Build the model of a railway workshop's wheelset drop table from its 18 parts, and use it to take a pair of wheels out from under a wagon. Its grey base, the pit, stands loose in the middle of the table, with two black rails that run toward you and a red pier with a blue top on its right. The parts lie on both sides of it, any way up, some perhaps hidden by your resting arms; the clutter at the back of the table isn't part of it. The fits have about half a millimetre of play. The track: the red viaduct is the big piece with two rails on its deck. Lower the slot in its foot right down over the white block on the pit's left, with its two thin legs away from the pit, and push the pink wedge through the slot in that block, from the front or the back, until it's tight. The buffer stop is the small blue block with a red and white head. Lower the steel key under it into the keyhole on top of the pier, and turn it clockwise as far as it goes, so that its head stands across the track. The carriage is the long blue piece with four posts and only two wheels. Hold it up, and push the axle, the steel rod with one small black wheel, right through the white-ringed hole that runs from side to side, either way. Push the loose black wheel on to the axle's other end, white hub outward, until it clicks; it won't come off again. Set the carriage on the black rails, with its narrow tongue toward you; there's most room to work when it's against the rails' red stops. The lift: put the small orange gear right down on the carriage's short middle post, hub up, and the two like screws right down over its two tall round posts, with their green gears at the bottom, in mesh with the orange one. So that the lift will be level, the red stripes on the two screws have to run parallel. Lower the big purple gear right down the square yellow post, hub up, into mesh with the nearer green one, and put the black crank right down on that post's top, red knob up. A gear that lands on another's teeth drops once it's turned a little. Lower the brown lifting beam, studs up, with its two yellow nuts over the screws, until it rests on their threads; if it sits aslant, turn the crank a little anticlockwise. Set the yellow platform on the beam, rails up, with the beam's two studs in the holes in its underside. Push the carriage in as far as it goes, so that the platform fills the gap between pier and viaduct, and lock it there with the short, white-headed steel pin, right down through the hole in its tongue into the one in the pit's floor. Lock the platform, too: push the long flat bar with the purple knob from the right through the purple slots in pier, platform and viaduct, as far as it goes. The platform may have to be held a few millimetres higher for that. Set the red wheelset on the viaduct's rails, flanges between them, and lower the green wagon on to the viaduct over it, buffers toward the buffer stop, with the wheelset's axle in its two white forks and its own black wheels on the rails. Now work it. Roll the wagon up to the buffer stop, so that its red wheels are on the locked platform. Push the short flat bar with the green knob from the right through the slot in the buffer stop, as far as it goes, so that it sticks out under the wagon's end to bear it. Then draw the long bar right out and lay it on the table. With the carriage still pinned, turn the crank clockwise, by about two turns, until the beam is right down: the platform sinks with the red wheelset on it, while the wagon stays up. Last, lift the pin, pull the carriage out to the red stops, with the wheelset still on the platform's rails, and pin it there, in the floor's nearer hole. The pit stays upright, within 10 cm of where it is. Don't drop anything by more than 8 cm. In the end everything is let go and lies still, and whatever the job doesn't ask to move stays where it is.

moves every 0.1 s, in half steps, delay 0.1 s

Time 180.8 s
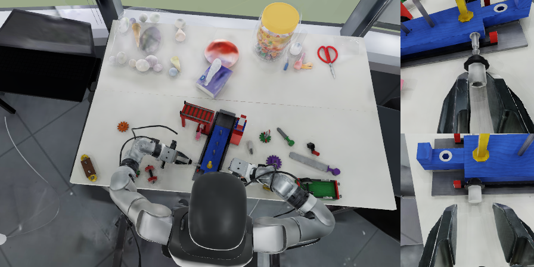C566 R529738313433571522533501595033e589696269 L493743323587547487470530409014e446703292

hold
hold
hold
hold
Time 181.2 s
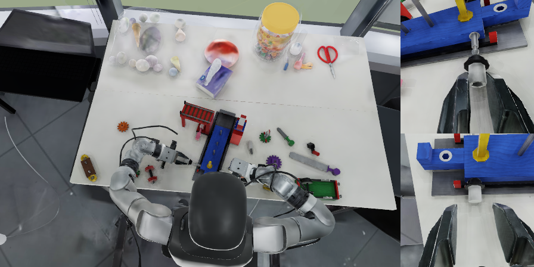C566 R529738313433571522533501595033e589697269 L493743323587547487471530409014e446703292

R494510503502502498500
R487518507
R488518505
R493518507
R494516505
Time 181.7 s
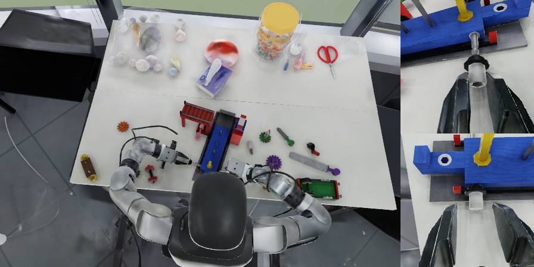C566 R527740313433571523533500594033e587699270 L493743323587547487471530409014e446703292

R492516505
R494516505
R496512504
R494512505
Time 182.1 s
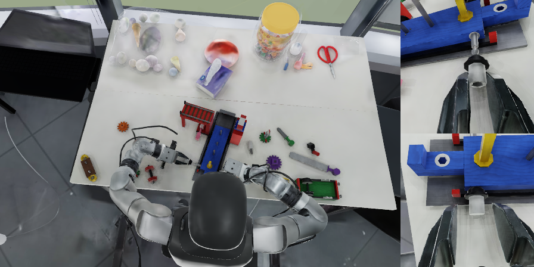C566 R525742314434571523533500594033e586701271 L493743323587547487471530409014e446703292

R494512505
R494510505
R500508502
R502504502
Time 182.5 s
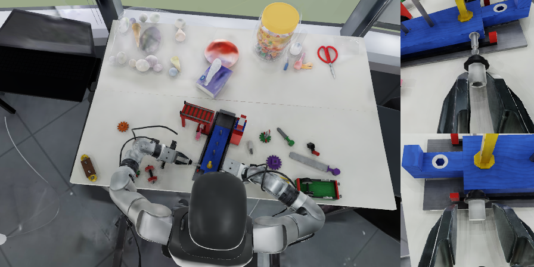C566 R524743315434571523533500594033e585702272 L493743323587547487471530409014e446703292

hold
hold
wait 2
R500500500500500500473
R500500500500500500473
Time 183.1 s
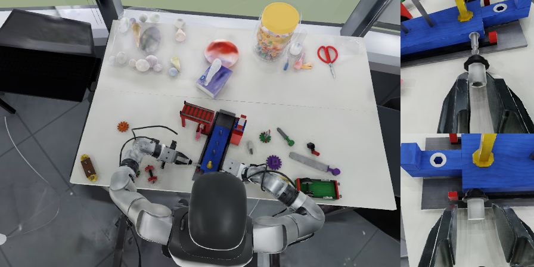C566 R524744315434572523533500594027e585702272 L493743323587547487471530409014e446703292

R500500500500500500486
R500500500500500500493
R500496500500500500493
R500490500500500500493
R500490498
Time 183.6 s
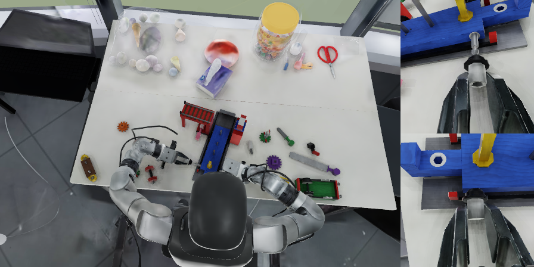C566 R524744315434572523533500594015e585702272 L493743323587547487471530409014e446703292

R500492498
hold
hold
hold
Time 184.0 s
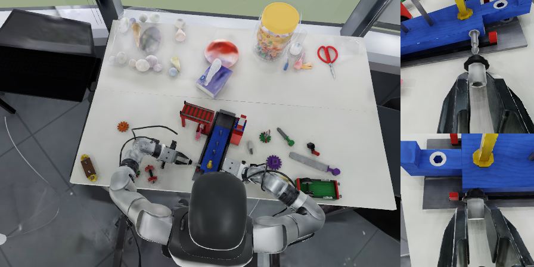C566 R524743315434572523533500594015e585702272 L493743323587547487471530409014e446703292

hold
hold
hold
hold
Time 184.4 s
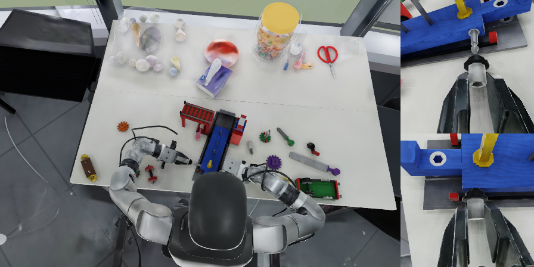C566 R524743315434572523533500594015e585702272 L493743323587547487471530409014e446703292

L504502500
L508502499
L508504497
L506504497
L502504498
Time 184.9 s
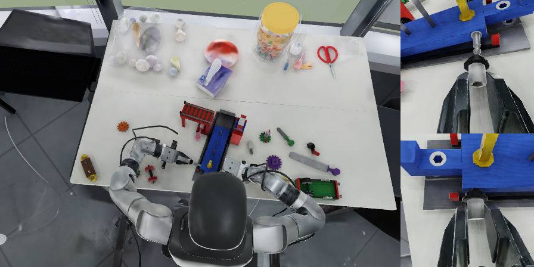C566 R524743315434572523533500594015e585702272 L494742323588546488472530409014e446703292

L502504496
L502504496
L500504498
L498504500
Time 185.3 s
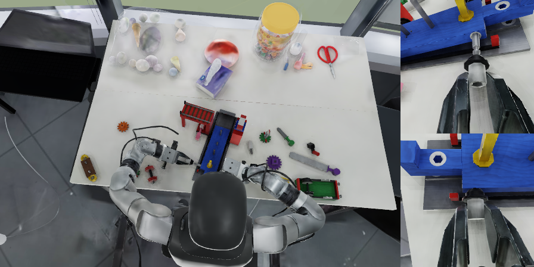C566 R524743315434572523533500594015e585702272 L494743323588546488471530409014e446703292

hold
hold
hold
hold
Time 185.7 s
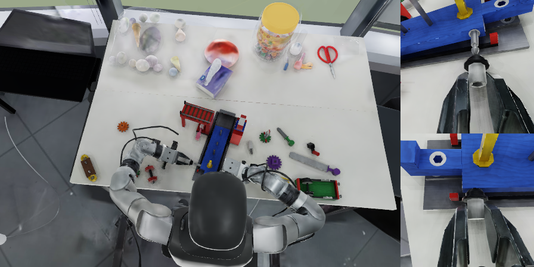C566 R524743315434572523533500594015e585702272 L494743322587547487471529409014e446703292

L506498499500502498490
L510496497
L512496497
L512496497
L510498497
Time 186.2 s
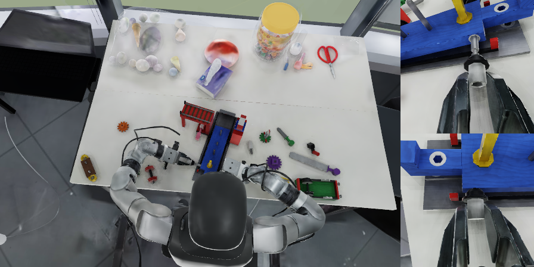C566 R524743315434572523533500594015e585702272 L495743322588546486470530409014e446703292

L510500497
L514498495
L517498492
L514498495
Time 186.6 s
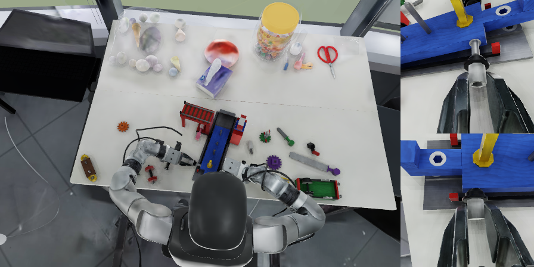C566 R524742315434572523533500594015e585701272 L497743321587547486470529409014e446703292

L512498495
L510500497
L506498497
hold
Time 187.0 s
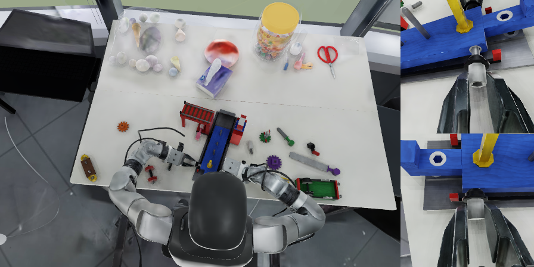C566 R524742315434572523533500594015e585701272 L499743321587547486470529409014e446703292

hold
hold
hold
L506500497
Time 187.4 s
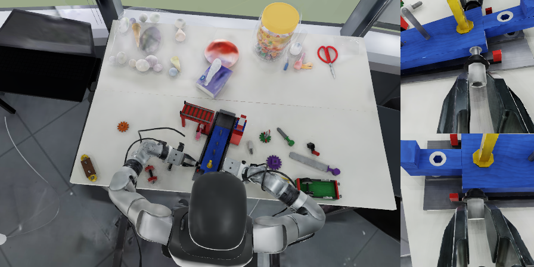C566 R524742315434572523533500594015e585701272 L499743321587547486470529409014e445703291

R502502500 L510500497
L512500495
L512498495
R498498500 L512498495
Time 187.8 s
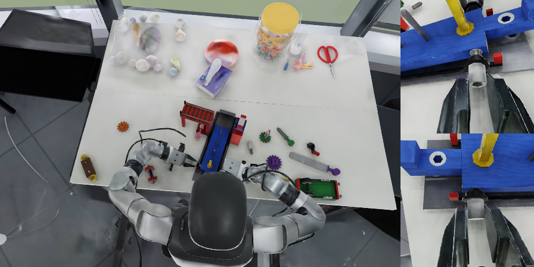C566 R524742315434572523533500594015e585701272 L500743320587547487471529409014e445703291

R494498501 L512498495
R492496501 L510498495
R488494501 L512496495
R490494501 L512496495
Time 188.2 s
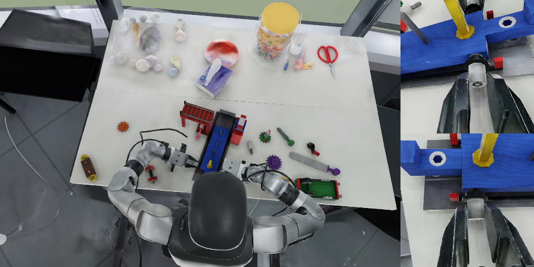C566 R524743315435572523534500594015e585702273 L501743320587548487471529409014e445702291

R490494501 L510496495
R488492501 L510494495
R488492503 L510494495
R490492503 L510494497
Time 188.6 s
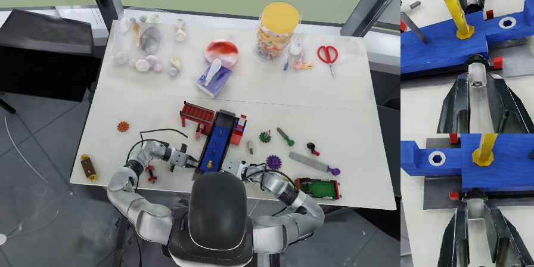C566 R524743314436573523534500594015e585702273 L501743320587548487471529409014e445702291

R490492503 L510494497
R490492503 L510494497
R490492503 L510494497
R490492503 L510494497
R490492503 L510494497
R496494502 L506496499
R500498502 L500496502
R502498502 L498498502
R506500501 L494498505
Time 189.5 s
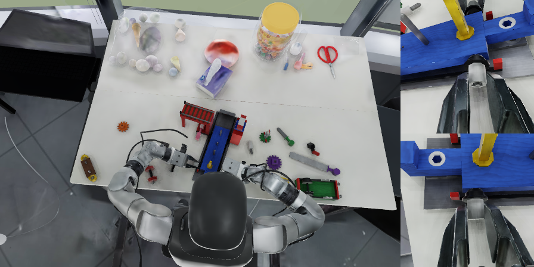C566 R524743314435573523534501594015e585702273 L502743320587547487470530409014e445702291

R508500501 L491500509
R508502501 L491500509
R508502503 L491500509
R508502503 L493500507
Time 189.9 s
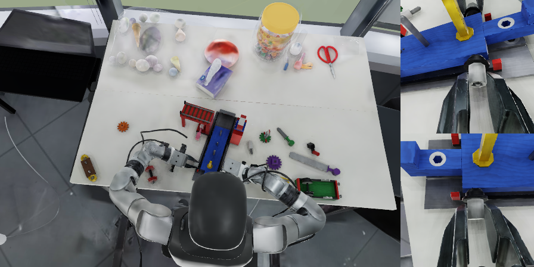C566 R524743314433571523533500594015e585701272 L502743320588545486470530410014e446703291

R508502503 L493500507
R508502503 L493500507
R508502503 L493500507
R508502503 L493500507
R508504501 L493500507
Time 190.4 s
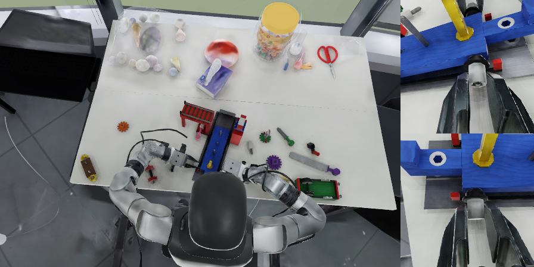C566 R524743314433570523533500594015e585701272 L502743320588545486470530410014e446703291

R508504501 L494500505
R508504501 L494502505
R506504499 L494502503
R506504499 L494502503
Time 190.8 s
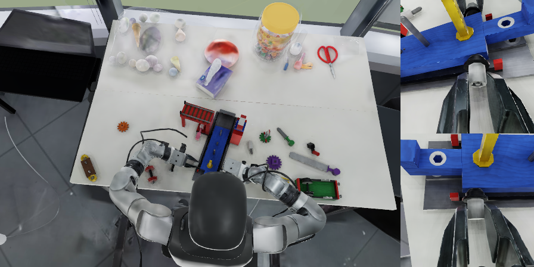C566 R524743315433570523533500595015e585701272 L501743320588545486470530410014e446703291

R506504499 L496500502
R506504499 L496500502
R504504500 L496502502
R498502498 L498500498
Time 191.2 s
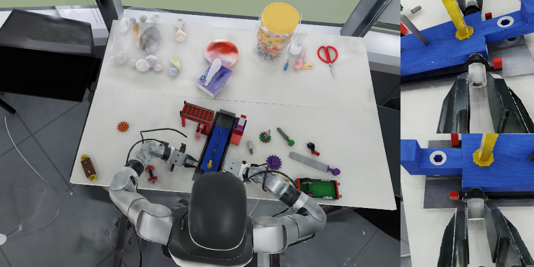C566 R524743314433571523532500595015e585701272 L501743320588546486470530410014e446703291

R493500495 L498500496
R491500495 L499500494
R493502493 L499502492
R493502493 L499502490
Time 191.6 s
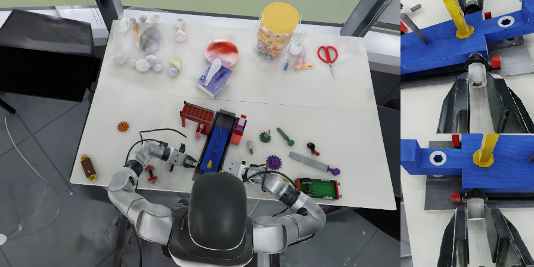C566 R524742314434571524533499594015e585702272 L501743320588546487471529409014e445702291

R495504492 L499504492
R495508494 L501506494
R498508496 L501508494
R498508496 L502508496
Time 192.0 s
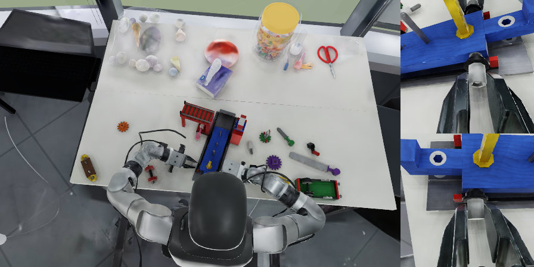C566 R524742314434571524533499594015e585702272 L500743319588546487471530409014e444702290

R498508496 L502506496
R498506496 L502506496
R498506496 L501504494
R498504496 L501504494
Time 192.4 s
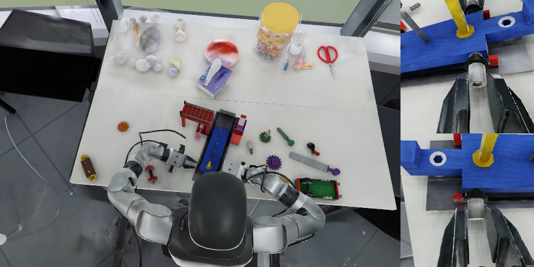C566 R524743314434571524533499594015e585702272 L500743319588546487471530409014e445703290

R498504496 L502502496
R498504496 L502502496
R498502496 L502502496
R498502496 L502502496
R498502496 L502500498
R498502496 L502500498
hold
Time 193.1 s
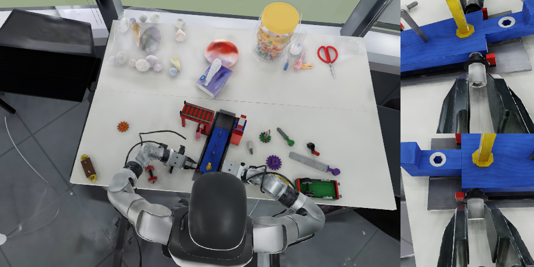C566 R523744313434572523533500594015e585702271 L500744319587547487470530409014e445703290

hold
hold
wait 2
R498500500500500500514 L502498500500500498514
R500500500500500500513 L502498500500500498513
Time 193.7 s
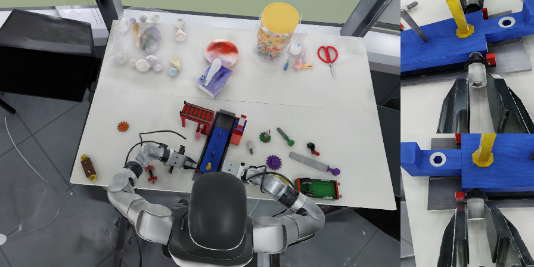C566 R524744313435572523533500594016e585702271 L500744318587547486470530409015e445703290

R502492500500498502509 L494496503500500500509
R504484498 L488494505
R510478497 L480490506
R510476495 L477486508
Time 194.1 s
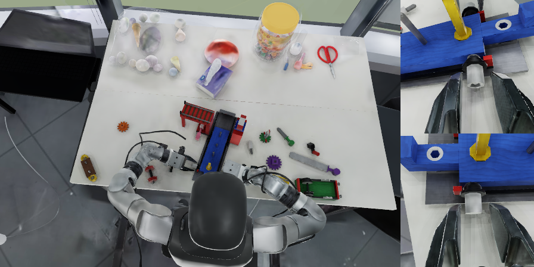C566 R525744313436573523534500594027e586701271 L500744318587546485469529409025e445703290

R510478495 L477486510
R508478495 L481488508
R506480497 L481490508
R506480497 L481490508
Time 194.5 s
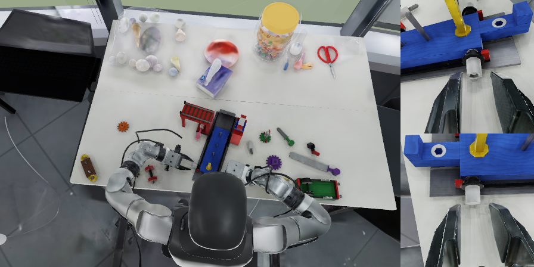C566 R528741312436573523534500594027e587699269 L496742319587546485469529409025e443701290

R506480497 L481490508
R504484498 L485492507
R500488500 L491494507
R498492500 L495498507
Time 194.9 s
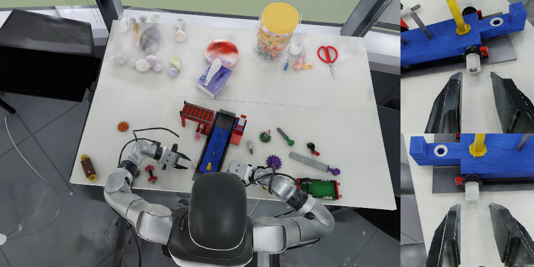C566 R529739312435573523534500594027e589697268 L494740319587546485469529409025e443701290

R498494500 L494498505
R498494500 L494498505
R498494500 L496498504
R498496500 L498498504
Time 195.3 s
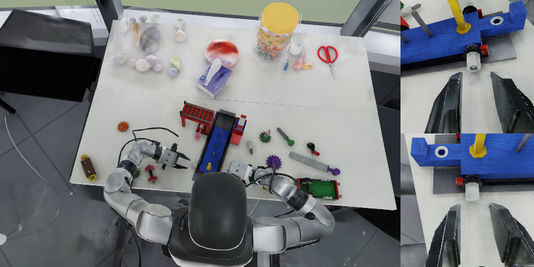C566 R529739311435572523533500594027e589697268 L494740319587546485469529409025e443700290

hold
hold
hold
R501482514502504504500 L488490505500490498508
R503464528505508508500 L479478510498482498508
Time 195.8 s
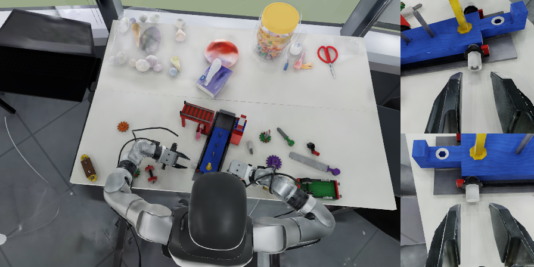C566 R529738312434571524533500594027e589696268 L493740320588546487470529409027e442700289

R512448543507514511500 L471468513496474496505
R523440552509520513500 L469466515495472494500
R524448548509520513500 L473472515495474494500
R528446546509520515500 L471472515495472494500
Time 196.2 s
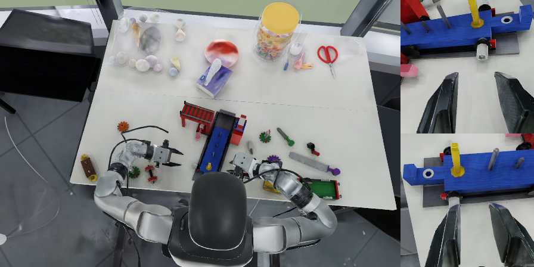C566 R531730318432566531541498591027e590694268 L488735322589546499485528405033e437695286

R538444547509522515500 L467472517493470495500
R536450543509520513500 L471478515495474494500
R542452538511522515500 L471478517495472494500
R552450537512524517500 L463478517495468494500
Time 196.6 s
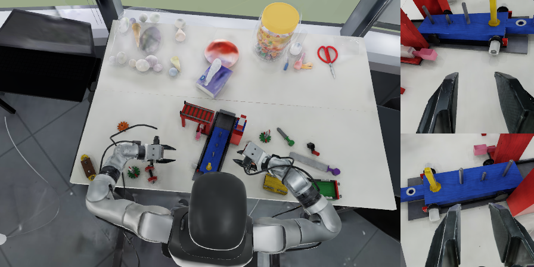C566 R536721325431558543551498586027e591692266 L482731325589544513502526403033e434691282

R547456534511520513500 L469482515496472496500
R553454533511520515500 L469484517495472494500
R563458528511522515500 L464484519493470495500
R561464525511520513500 L465488515494474497500
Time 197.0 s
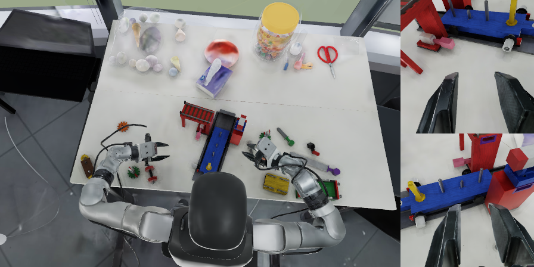C566 R545715329432550554561499579027e592690262 L477727328586543528519523405033e432686278

R564462522513518513500 L467488515496472496500
R574464519513520513500 L463490517496470496500
R572470515511520513500 L465492515496472496500
R543476512511512507500 L460492520495468494500
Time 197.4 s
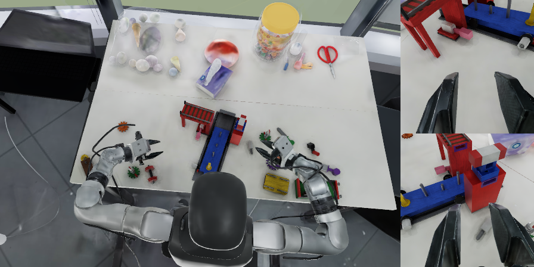C566 R556711331435542563570501571027e592690257 L471725332581542541536520409033e430682276

R519482510506506503500 L452494521494462497500
R509492505 L446496523492458497500
R506496503 L446498525493458495500
R506496503 L444504525493456495500
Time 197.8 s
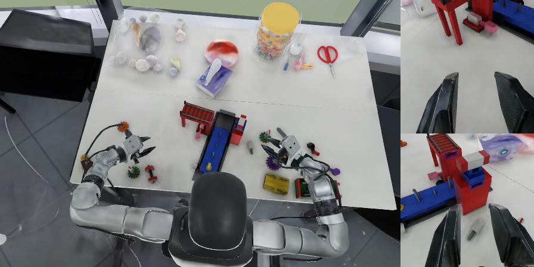C566 R559709332436538567572500569027e592690255 L463724336571542557556516419033e430678274

R506498503 L440508526493456495500
R506500501 L440512524492456497500
R504498502 L440516522492456497500
L438522520490456497500
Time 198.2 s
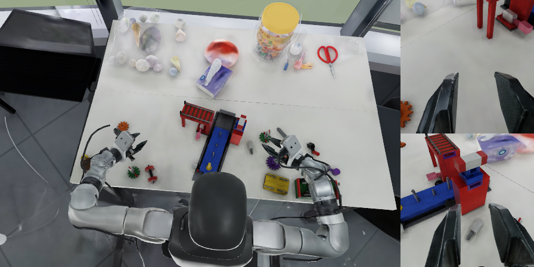C566 R560709333436538567573500569027e592690255 L454724341556541572575512435033e430677273

L438524520490456497500
L437530518490456497500
L435534518490456497500
L433536518490456497500
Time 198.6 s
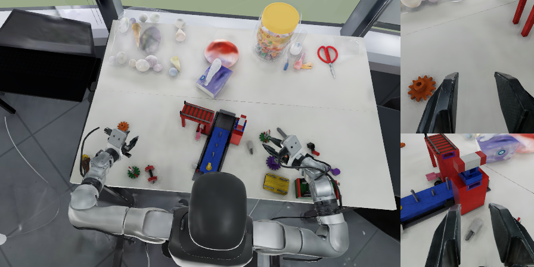C566 R560709333437538567573500568027e592690255 L445727346537543582590506456033e430677273

L434538520490456499500
L437540516490460499500
L445540511492466501500
L452534506492472501500
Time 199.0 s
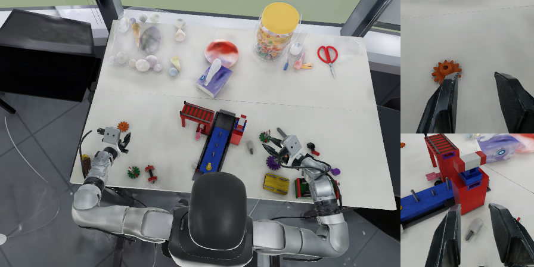C566 R560709333437538567573500568027e592690255 L436732350518546587598502479033e430682274

L464526503494480503500
L474522504494486503500
L481520508496490502500
L485520507496494502500
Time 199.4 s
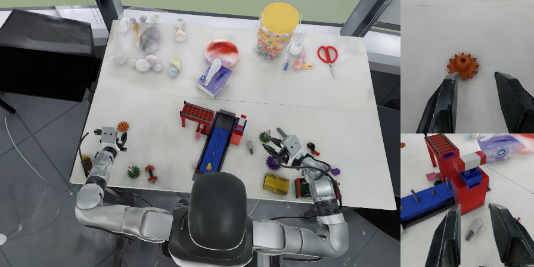C566 R560709333437538567573500568027e592690255 L432735353508547588600500491033e431685275

L484520505496494504500
L484520505497496506500
L486520505497496506500
L486518505497496506500
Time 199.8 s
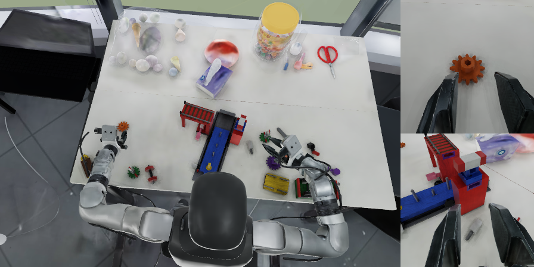C566 R560709333437538567573500568027e592689255 L431738355505547588600499494033e432688277

L488514499495498507500
L490510497497500506500
L493508495496502504500
L493504495
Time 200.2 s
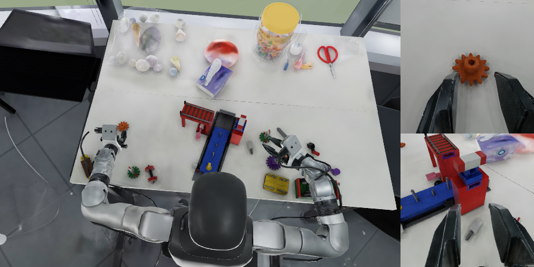C566 R560709333437538567573500568027e592689255 L430739356504548588600500496033e432690278

L496504496
L496506496
L494506497
L498504496
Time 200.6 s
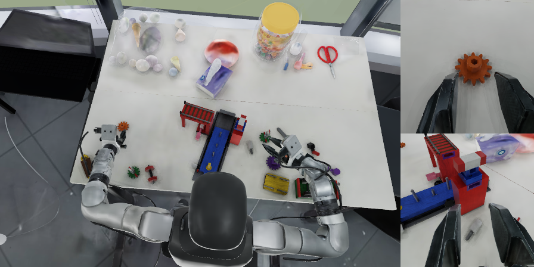C566 R560709333437538567573500568027e592689255 L429739356504548587600501496033e432690278

L500504498
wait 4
L501508510
L502514518
L501512516
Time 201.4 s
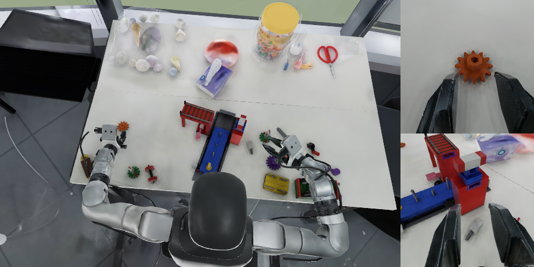C566 R560709333437538567573500568027e592689255 L430740357504549587600501495033e433691279

L495508514
L497508516
L500508518
L497508514
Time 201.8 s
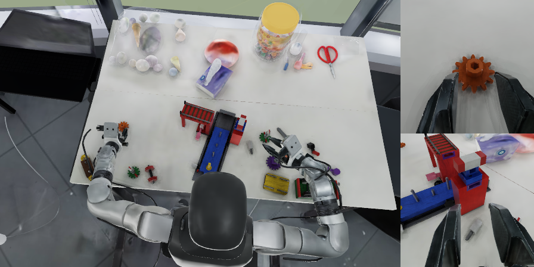C566 R560709333437538567573500568027e592689255 L430743360504549587600501495033e435694281

L499504510
L499504512
L501504514
L499504512
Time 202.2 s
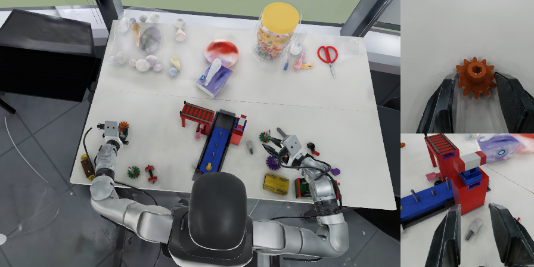C566 R560709333437538567573500568027e592689255 L430744362504549587600501495033e436695284

L498500504
hold
L502498502
hold
